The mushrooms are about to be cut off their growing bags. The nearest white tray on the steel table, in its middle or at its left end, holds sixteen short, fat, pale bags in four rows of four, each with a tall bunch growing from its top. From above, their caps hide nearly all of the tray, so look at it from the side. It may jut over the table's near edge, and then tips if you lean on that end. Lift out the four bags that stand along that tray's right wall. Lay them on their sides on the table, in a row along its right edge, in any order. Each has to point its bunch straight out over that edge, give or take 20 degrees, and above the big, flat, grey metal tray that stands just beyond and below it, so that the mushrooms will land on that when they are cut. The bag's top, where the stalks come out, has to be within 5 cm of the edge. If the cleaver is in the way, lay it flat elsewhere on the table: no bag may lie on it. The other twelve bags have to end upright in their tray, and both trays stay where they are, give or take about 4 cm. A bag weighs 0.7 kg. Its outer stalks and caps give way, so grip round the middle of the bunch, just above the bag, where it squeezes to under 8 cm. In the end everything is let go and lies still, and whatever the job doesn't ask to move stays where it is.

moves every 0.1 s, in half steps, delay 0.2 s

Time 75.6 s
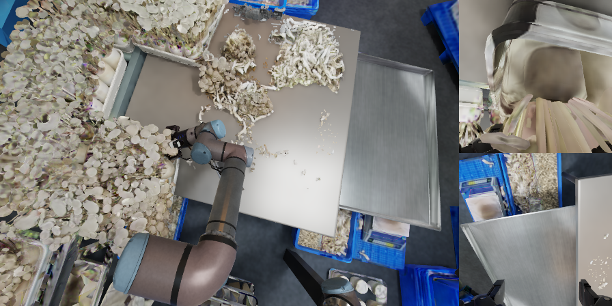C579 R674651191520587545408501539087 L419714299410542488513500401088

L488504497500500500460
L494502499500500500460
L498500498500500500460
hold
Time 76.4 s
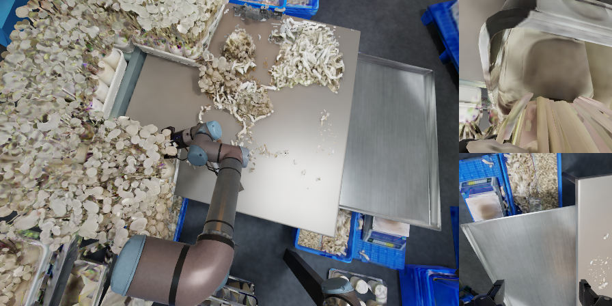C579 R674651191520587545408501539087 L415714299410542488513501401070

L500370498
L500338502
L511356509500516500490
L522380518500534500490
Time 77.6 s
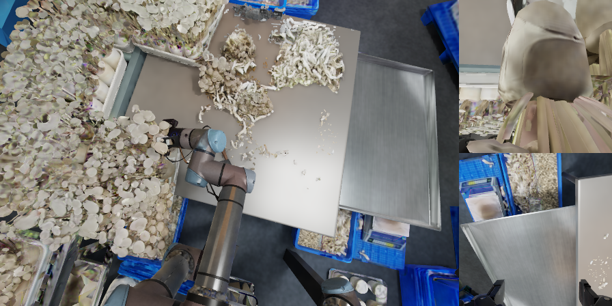C579 R674651191520587545408501539087 L423685305413543522475500403069

L515478509502520502490
L509486505500510500490
L504492502
L504494502
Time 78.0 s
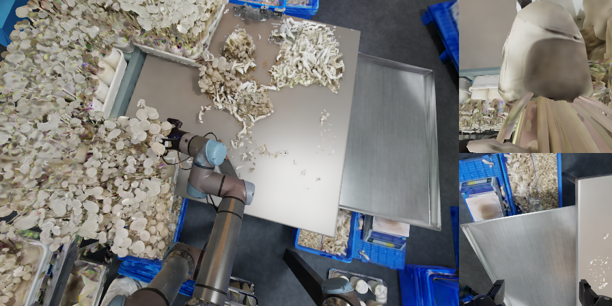C579 R674651191520587545408501539087 L426681307417542537459500409069

L502496500
hold
hold
hold
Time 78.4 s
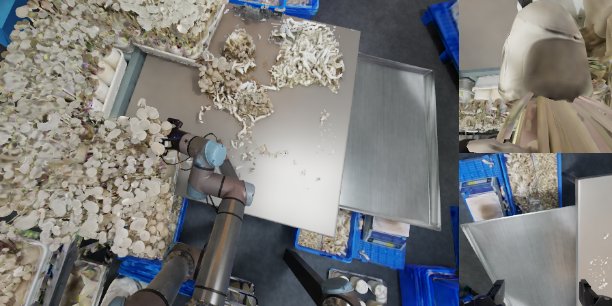C579 R674651191520587545408501539087 L426680307418543539457500410069

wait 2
L505500506
L518500520496506500490
L540500542490512501490
L569502570482520502490
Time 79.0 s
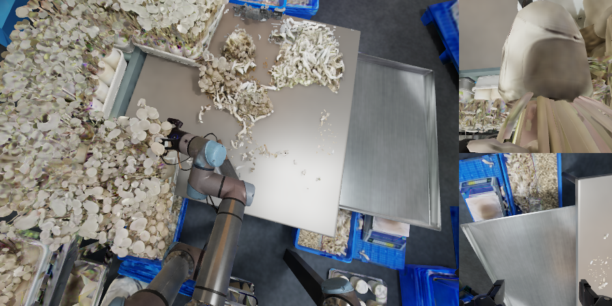C579 R674651191520587545408501539087 L427680308418543539457500410069

L602504599472530503490
L635506625464540506490
L669510646458548506490
L705514663453558509490
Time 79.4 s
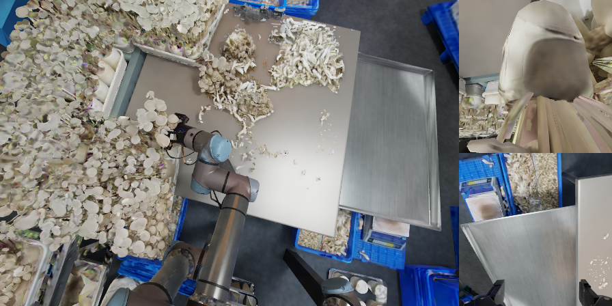C579 R674651191520587545408501539087 L434680315421545542451494413069

L667512628463546508490
L696518634459552510490
L725522639455560512490
L686520610463550510490
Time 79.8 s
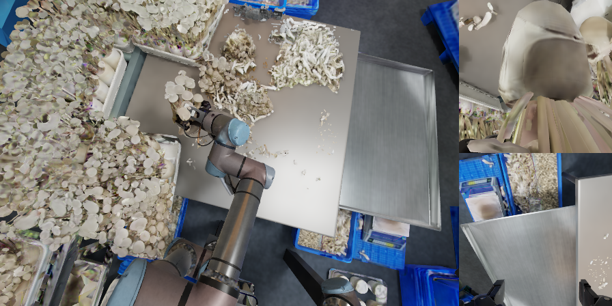C579 R674651191520587545408501539087 L455681332429551549435478428069

L727526618457560512490
L765534621453568515490
L718530595461556514490
L761538597457566516490
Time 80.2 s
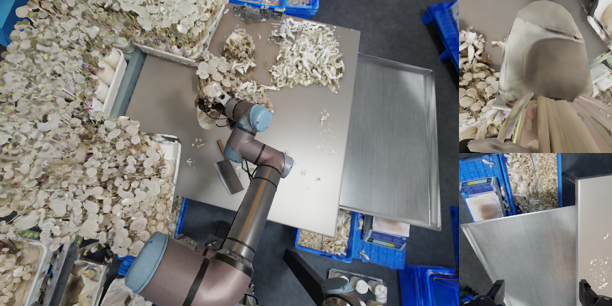C579 R674651191520587545408501539087 L479683347439557555422465449069

L695530567469550513490
L744540569464564518490
L792550564460576520490
L744542548468564517490
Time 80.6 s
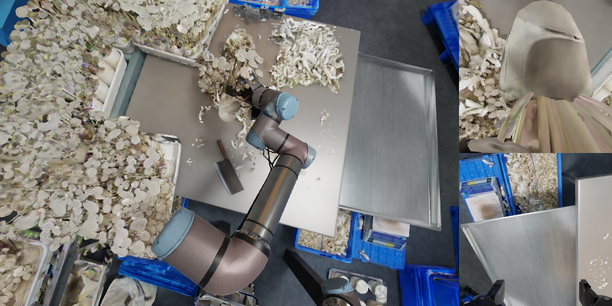C579 R674651191520587545408501539087 L508687359450563559415453477069

L787552542464574522490
L713542525473556517490
L759552517470568519490
L800564501466580523490
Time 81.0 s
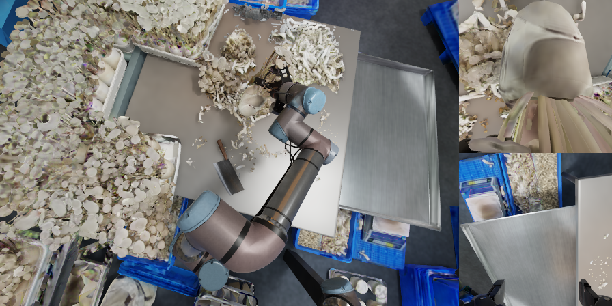C579 R674651191520587545408501539087 L539692366462569562416446509069

L749554496472566519490
L783564480470576523490
L707548480479556516490
L742558464478568520490
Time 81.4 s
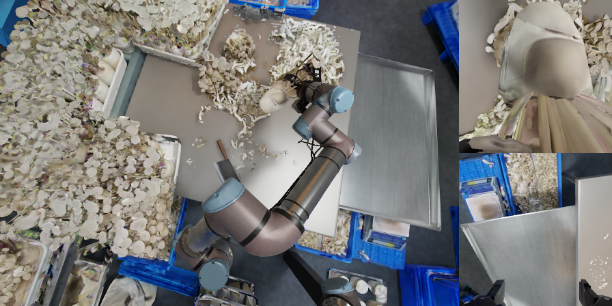C579 R674651191520587545408501539087 L571698367474574562428442539069

L768568444476576522490
L718558450482564518490
L743566432480572520490
L747570417480576520490
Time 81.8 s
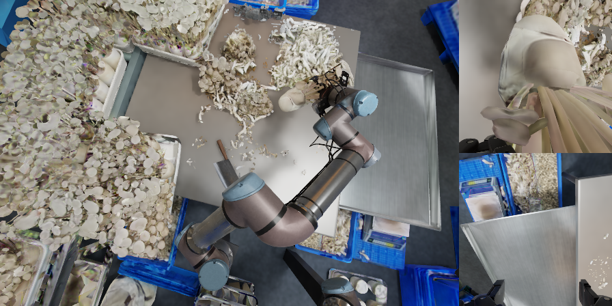C579 R674651191520587545408501539087 L600704363485578561447442562068

L696558431485560515490
L705562416486564517490
L698564408488564517490
L701566398488566517490
